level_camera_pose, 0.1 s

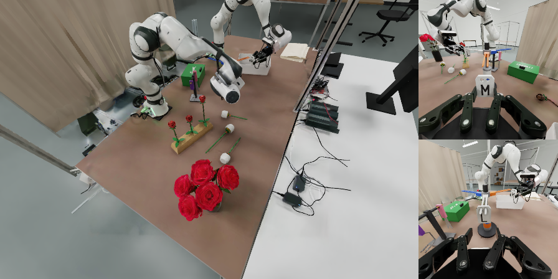R 111 645 962, 5 39 92, 100 1 -5, 64. L 331 656 1284, -85 35 -40, -43 -1 90, 44. Camera 882, -4 80 60, 100 5 0
R528661491505539592600501495064 L583664571415535460457499590044

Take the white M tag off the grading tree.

R528660499505541591600501495064 L592672574431565467455497589004
